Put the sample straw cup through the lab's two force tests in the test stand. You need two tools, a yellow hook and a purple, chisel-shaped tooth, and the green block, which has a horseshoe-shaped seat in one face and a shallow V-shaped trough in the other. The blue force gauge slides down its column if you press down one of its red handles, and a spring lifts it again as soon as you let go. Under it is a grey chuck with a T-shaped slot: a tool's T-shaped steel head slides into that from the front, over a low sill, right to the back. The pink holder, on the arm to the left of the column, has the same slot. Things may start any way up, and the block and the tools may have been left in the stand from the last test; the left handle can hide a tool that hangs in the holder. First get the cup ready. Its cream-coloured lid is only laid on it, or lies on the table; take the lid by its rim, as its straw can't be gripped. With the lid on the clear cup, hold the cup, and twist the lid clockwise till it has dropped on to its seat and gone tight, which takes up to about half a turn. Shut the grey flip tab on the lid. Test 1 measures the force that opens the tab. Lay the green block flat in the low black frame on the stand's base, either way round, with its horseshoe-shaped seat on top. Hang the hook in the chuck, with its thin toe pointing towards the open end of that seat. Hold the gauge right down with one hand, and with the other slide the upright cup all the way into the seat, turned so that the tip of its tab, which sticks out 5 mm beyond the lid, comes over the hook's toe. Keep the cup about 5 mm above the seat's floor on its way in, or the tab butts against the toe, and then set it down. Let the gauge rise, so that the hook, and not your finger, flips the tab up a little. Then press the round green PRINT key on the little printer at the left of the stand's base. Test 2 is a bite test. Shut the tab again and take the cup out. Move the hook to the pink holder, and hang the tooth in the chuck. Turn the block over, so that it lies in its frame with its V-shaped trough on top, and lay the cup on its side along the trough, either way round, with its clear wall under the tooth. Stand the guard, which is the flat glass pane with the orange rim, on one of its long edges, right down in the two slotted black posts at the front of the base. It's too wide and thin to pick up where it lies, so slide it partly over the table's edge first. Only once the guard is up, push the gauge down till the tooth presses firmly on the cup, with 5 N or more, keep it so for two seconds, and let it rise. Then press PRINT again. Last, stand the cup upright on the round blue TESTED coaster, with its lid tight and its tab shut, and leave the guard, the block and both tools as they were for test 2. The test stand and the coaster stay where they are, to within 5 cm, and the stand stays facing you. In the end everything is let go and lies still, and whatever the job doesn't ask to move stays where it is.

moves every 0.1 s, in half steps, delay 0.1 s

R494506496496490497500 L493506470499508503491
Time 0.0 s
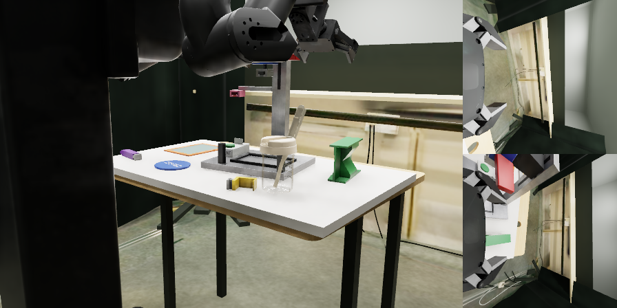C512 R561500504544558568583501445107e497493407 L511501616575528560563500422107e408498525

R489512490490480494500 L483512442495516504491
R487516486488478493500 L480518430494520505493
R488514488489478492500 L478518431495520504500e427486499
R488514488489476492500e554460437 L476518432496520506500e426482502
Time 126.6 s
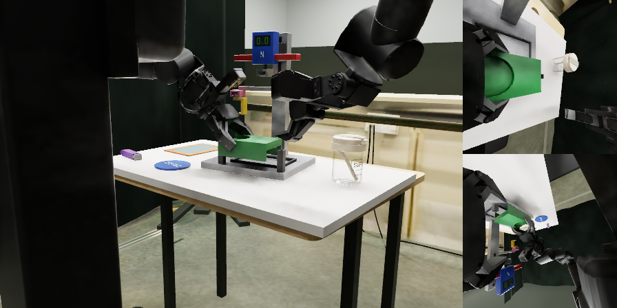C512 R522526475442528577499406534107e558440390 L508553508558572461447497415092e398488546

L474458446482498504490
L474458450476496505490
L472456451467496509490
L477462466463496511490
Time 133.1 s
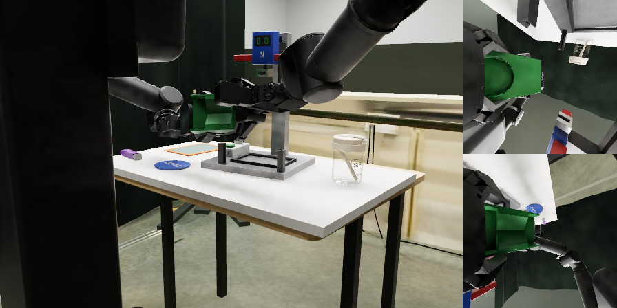C512 R494530502440527576500406533107e550465398 L490529501557471423499406534092e401494536

R501504506502500499472
R500500504500500500478
R499500503500500500488 L502496499
R501500502500500500487
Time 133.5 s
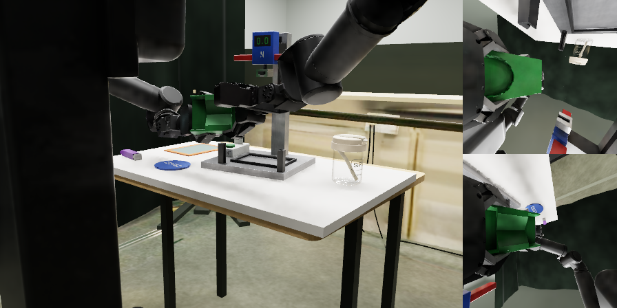C512 R494531503440526576500406533092e550466398 L490530501557472423499406534092e401494536

R500500500500500500487
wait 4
L502498499500500500515
L500498500500500500515
L500500500500500500512
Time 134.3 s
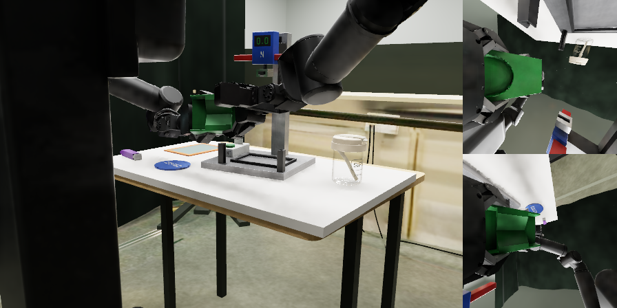C512 R494530503440526576500406533092e550466398 L490529501557471423498406535098e401494536

L495510504
R507496492 L488516512
R514492482 L483518521
R523492474 L477524531
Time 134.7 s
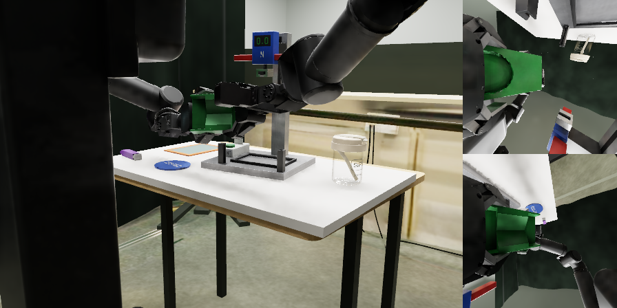C512 R495530502440526576500406533092e551464397 L489528502557469424498407536106e401493537

R526490470 L473522537505500502500
R519494475494502501490 L471510542510502493460
R513498485491504504490 L470498545515504486460
R509498496484506508490 L468484549519506480461
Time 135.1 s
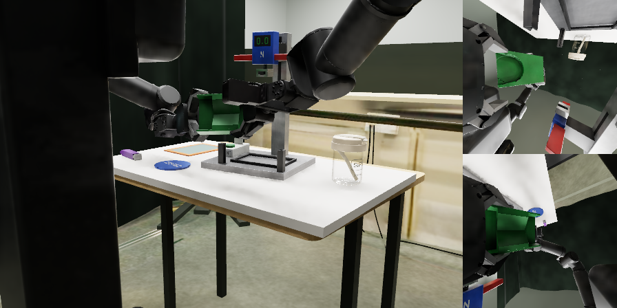C512 R499530497441528576501407536092e552460395 L485528508555468423493406534090e400491541

R510506498476508509490 L463478553519508475480
R504500500484504508490 L472486540516506483493
R504500500483506510490 L471492541521506483500
R508504498475510512490 L461488549525508477500
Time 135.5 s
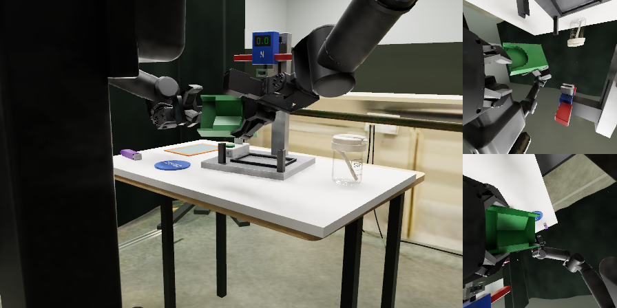C512 R501532496443537573510415551092e553458395 L479521517545467417477406525060e396486548

R504502500484506508490 L471494542520504486500
R505504502482506509490 L468506540524504491500
R507508501470510512490 L453514546533506486500
R510508502468512513490 L448524554541506489500
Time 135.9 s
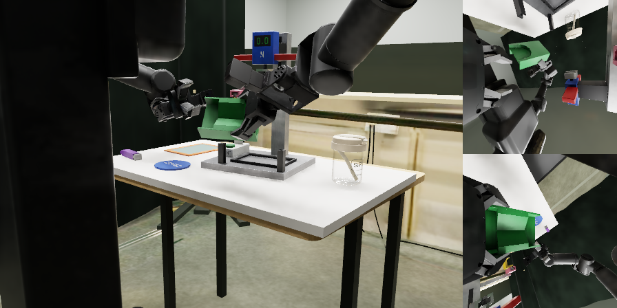C512 R502534495444547569520427566092e553457394 L471520526538476411466407511060e391481553

R509508500471510514490 L448532549541506494500
R510512502470510512490 L448540545542506495500e467456529
R511512504468512513490 L449546542541504498500e465456525
R508510507469512515490 L447552538543504502500
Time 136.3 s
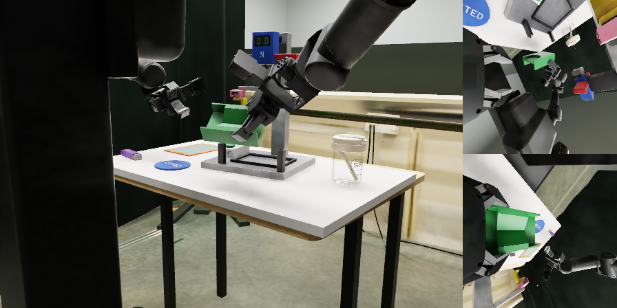C512 R504538494445557561532448579092e554457395 L462526534534499406461409486060e385473558

R510512511469510515490 L448554536544502504500
R512514516470510512490 L446554535542502504500
R514518520470512512490 L446554535542502504500
R516520524470512512490 L447552534541504503500
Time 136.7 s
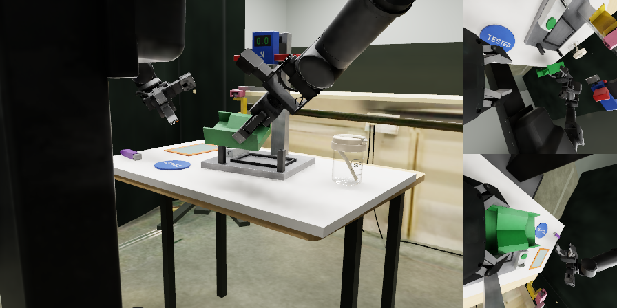C512 R506542495443564551542469585092e554460397 L454534540533523408461415464060e379467560

R519522526470512512490 L447548534541506503500
R525528535470512512490 L451544532541508503500
R529534542473512513490 L452540529541510503500
R534538553484508508490e483552548 L455536526539510503500
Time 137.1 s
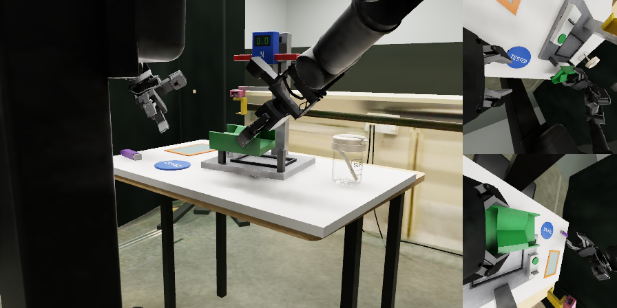C512 R510549500440570538552497586092e552467404 L445544545528551419459430442060e372460560

R536540556495504503490e482550551 L457532525537512503500
R523524540 L470522516525508501500
R526518541 L470520516526510503500
R529524552 L464524522535514503500
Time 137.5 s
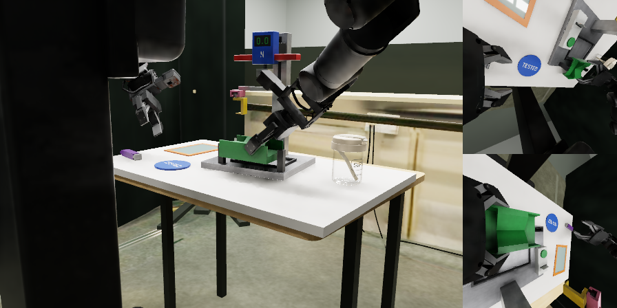C512 R515556508439570537553501585092e550475413 L439548548523567429455443432060e369454561

R522516541 L473516517523510502500
R520504537 L473514513521512503500
R524502542 L468520517533516504500
R530498554 L467520518537518504500
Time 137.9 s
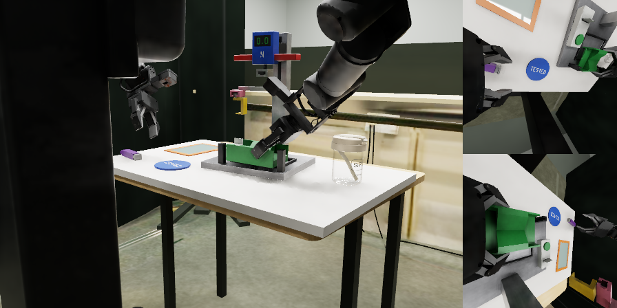C512 R520559515439570537553501585092e549478419 L435551550517577439450454427060e367450562

R531498552 L467516515535520503500
R523496535 L477510511521514503500
R512496516 L478508510521514503500
R503496505 L473512517532518502500
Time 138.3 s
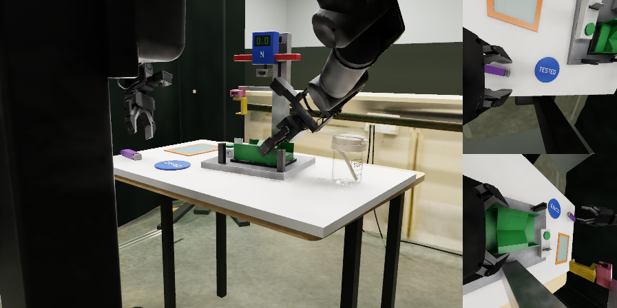C512 R524560522440570537553501585092e549480426 L431553552510588454442467425060e366445562

R500494504 L469512515535520503500
R500494504 L471512514534522506500
R500494504 L475510512531520505500
R500494504 L478508510527516501500
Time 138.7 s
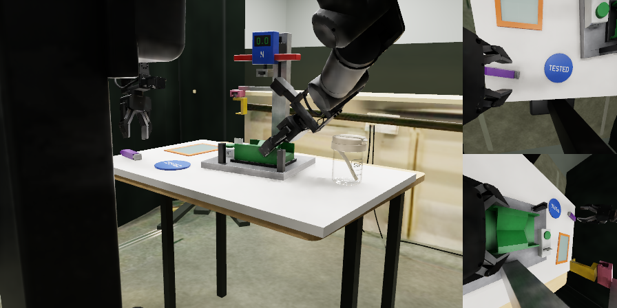C512 R524560522440570537553501585092e549480427 L427555554502597474433482428060e365443562

R500494504 L479506512523514502500
R500494504 L485504510512508503500
R500496504 L489504510512508501500
L487506515518512500500
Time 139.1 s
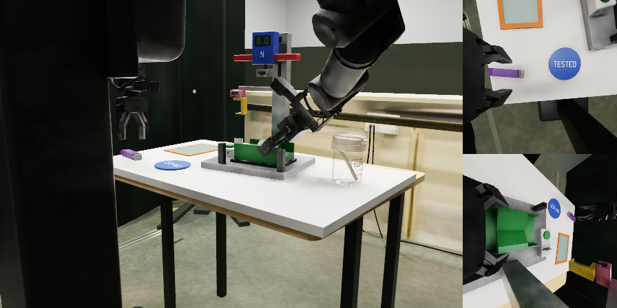C512 R524559523440570538553500585092e549480427 L424556554500599486427490432060e364443561

L485506511521512501500
L485506510519510502500
L490504507510506502500
L494502507
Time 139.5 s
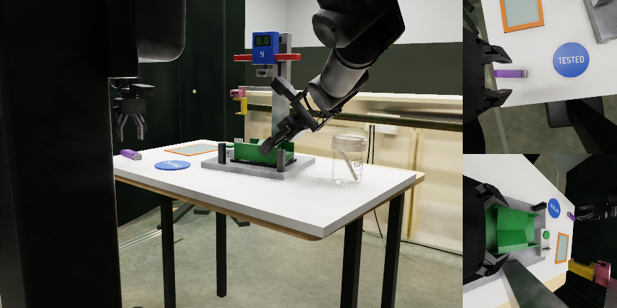C512 R524559523440570538553500585092e549480427 L422557555498600497423496436060e363443561

L499500512
L499500512
L499500512
L497500512
L497500512
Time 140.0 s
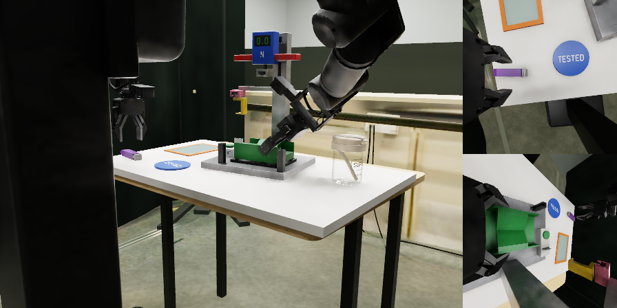C512 R524559523440570538553500585092e549480427 L422557555498600497423496437060e363444560

L498502510
L498502510
L497502508
L497500508
L497500508
L497500508
L497500508
L497500508
L497500508
L498502505
